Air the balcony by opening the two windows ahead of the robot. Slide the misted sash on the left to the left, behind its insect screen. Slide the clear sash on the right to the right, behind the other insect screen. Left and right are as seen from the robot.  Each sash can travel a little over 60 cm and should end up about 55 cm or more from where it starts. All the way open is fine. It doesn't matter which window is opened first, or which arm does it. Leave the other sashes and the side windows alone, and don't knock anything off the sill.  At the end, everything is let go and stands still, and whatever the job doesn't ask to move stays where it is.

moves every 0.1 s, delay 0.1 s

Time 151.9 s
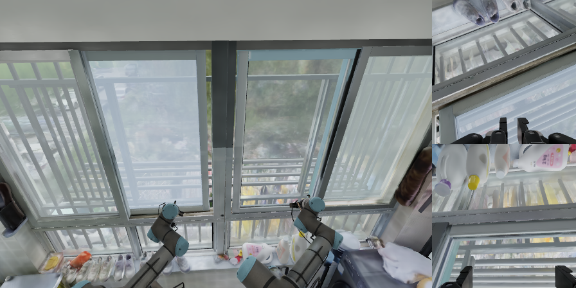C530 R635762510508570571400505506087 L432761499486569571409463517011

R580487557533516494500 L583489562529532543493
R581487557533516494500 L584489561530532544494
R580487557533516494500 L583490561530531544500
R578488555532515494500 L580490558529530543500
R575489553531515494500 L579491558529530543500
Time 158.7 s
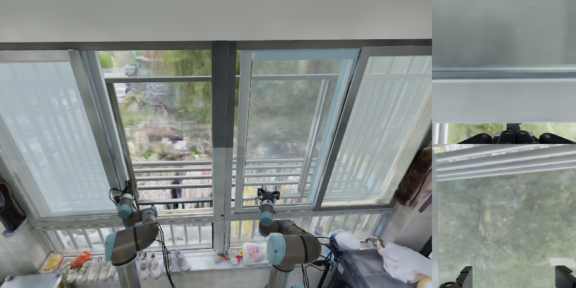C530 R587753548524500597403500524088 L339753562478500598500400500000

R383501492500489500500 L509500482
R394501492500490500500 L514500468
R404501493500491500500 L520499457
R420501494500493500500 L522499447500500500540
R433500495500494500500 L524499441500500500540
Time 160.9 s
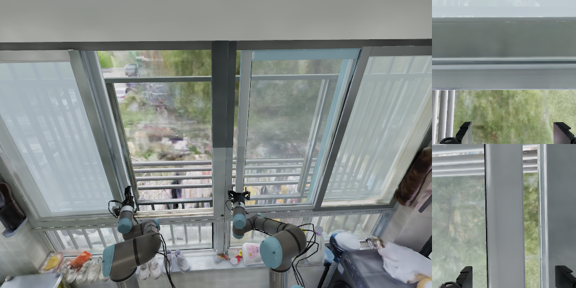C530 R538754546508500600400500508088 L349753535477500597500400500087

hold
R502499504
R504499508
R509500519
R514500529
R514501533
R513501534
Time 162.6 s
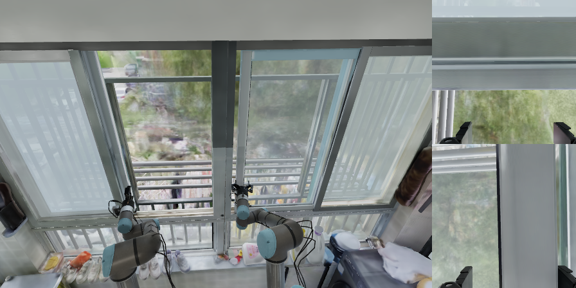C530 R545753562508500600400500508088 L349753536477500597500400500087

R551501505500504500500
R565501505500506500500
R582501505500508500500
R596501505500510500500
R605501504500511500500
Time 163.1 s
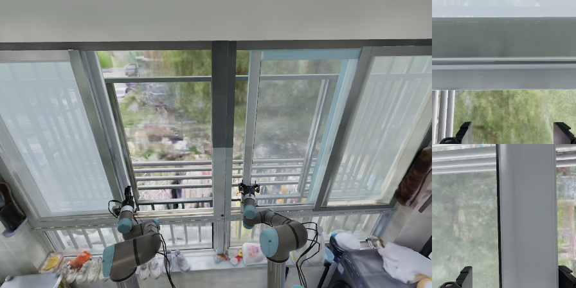C530 R560753563511500599401500511088 L349753536477500597500400500087

R611501504500511500500
R613501504500511500500
R615501503499511500500
R615501503499512500500
R615501503499512500500
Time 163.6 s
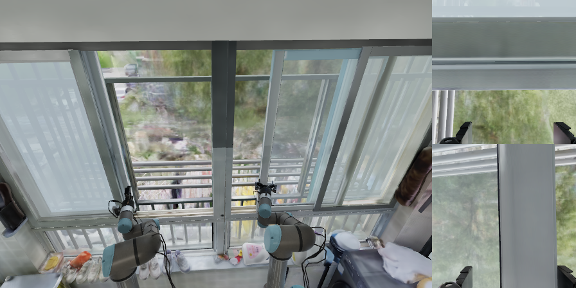C530 R592753564522500598402500522088 L349753536477500597500400500087

R615501503500512500500
R615501503500512500500
R616501502500513500500
R616501502500513500500
R616501502500513500500
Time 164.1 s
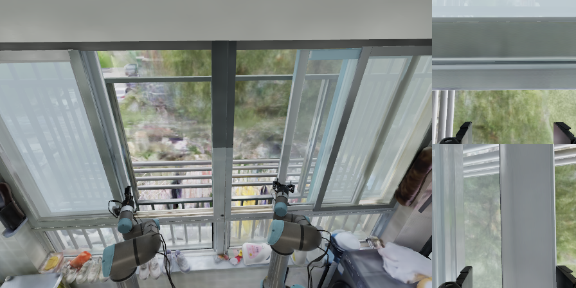C530 R626753565533500594406500533088 L349753536477500597500400500087

R616501502500514500500
R614501502500514500500
R612501502499514500500
R603501502499513500500
R594501502499512500500
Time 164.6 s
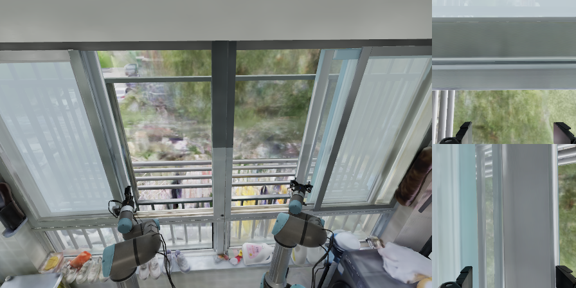C530 R659753565546500589411500546088 L349753536477500597500400500087

R580502502500510500500
R567502502500509500500
R551502501500507500500
R538502501500505500500
R521502498500503500500
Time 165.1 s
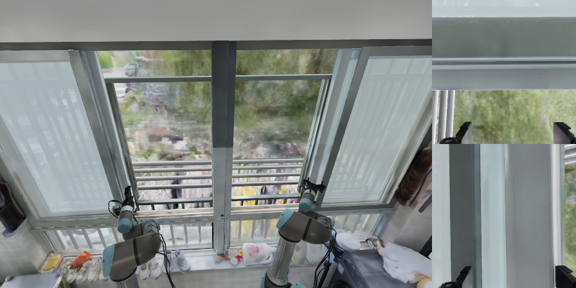C530 R682753565555500584416500555088 L349753536477500597500400500087

R509502495
R497502486
R489501477
R482500465
R477500455500499500500
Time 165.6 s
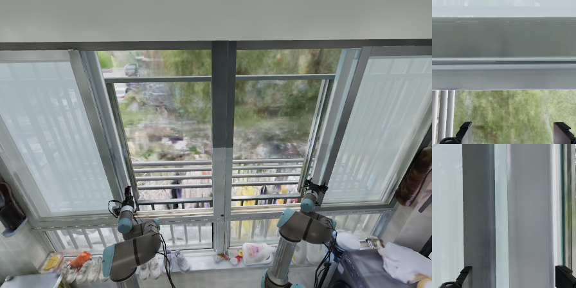C530 R684753563556500583417500556088 L349753536477500597500400500087

R477500454499498500500
R477501455499497500500
R482501464
R486501472
R491501482
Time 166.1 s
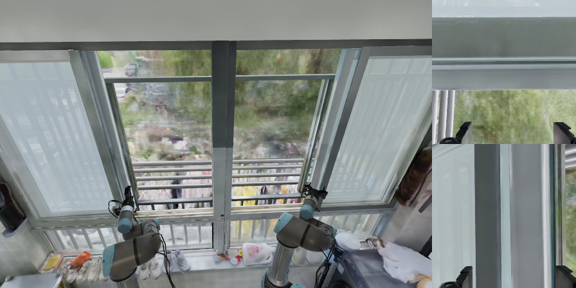C530 R677753550555500584416500555088 L349753536477500597500400500087

R495500489
R497500494
R499500497
hold
hold
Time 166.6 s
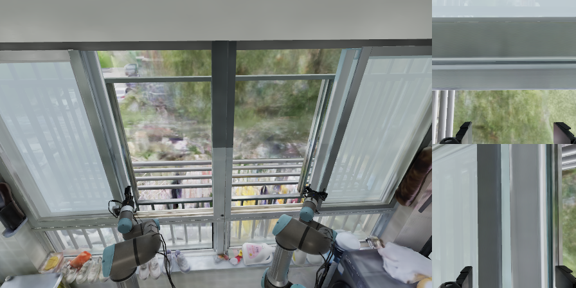C530 R676753546554500584416500554088 L349753536477500597500400500087

hold
hold
hold
hold
hold
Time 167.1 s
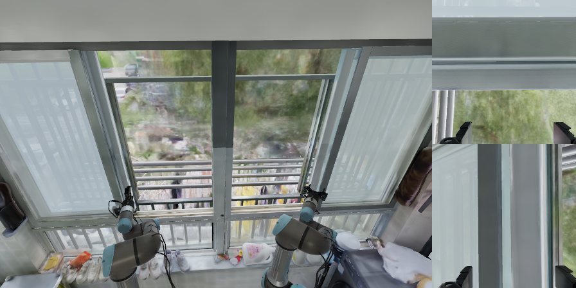C530 R676753546554500584416501554088 L349753536477500597500400500087

hold
hold
hold
hold
hold
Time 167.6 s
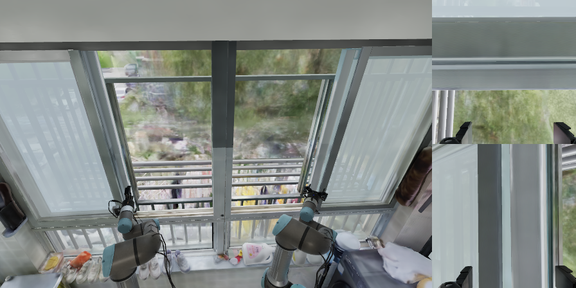C530 R676753546554500584416501554088 L349753536477500597500400500087

hold
hold
hold
hold
hold
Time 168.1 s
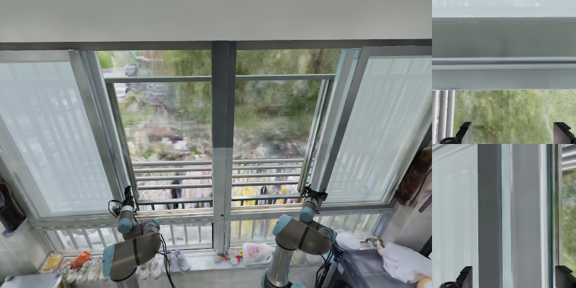C530 R676753546554500584416501554088 L349753536477500597500400500087

done
